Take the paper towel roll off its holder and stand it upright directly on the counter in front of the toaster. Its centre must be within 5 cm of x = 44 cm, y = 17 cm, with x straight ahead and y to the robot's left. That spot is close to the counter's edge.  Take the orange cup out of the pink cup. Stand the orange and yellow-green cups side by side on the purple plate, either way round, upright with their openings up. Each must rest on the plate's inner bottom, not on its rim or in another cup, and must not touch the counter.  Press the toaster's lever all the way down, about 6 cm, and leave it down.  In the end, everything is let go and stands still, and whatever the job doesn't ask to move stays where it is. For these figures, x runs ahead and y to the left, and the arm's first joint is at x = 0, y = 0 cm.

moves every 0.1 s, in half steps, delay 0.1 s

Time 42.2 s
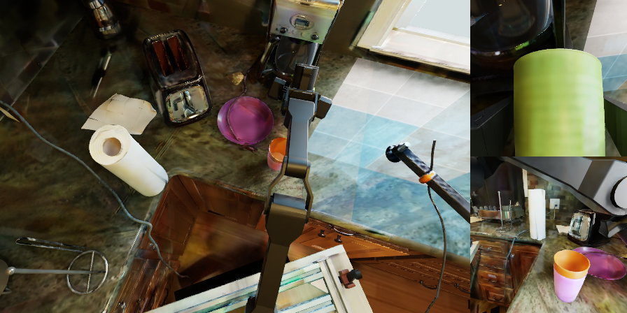C566 R557672380526566571591507460068

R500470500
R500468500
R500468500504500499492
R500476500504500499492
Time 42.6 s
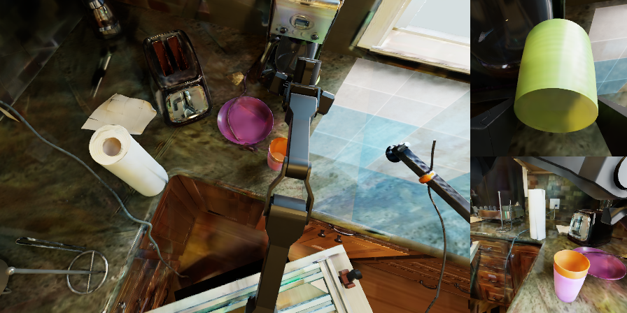C566 R557665380526565572591507460059

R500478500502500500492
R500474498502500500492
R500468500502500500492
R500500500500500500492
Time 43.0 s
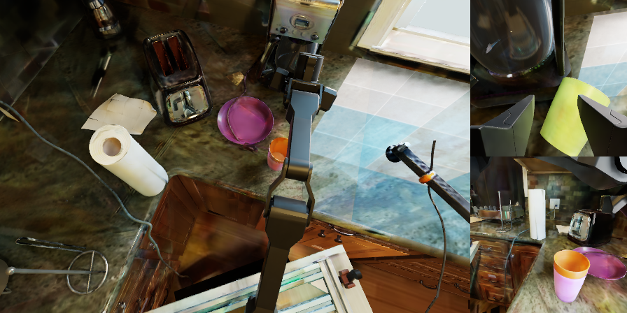C566 R557660380527563573591508460040

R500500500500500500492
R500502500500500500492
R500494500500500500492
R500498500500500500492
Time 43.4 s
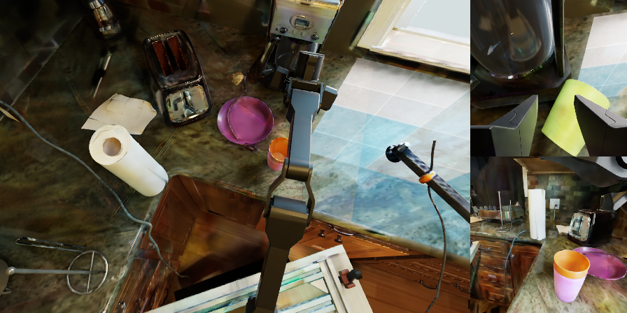C566 R557660380527563573591508460025

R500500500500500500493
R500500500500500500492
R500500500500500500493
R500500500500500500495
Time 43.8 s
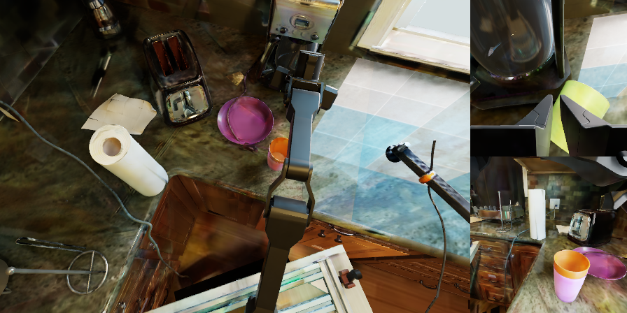C566 R557659380527563573591508460010

R500500500500500500495
hold
hold
R500500500500500500496
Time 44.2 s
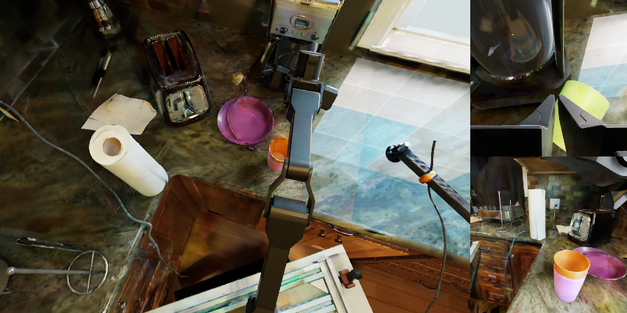C566 R557659380527563573591508460003

hold
hold
hold
R503508492503510504540
R504514487505520507540
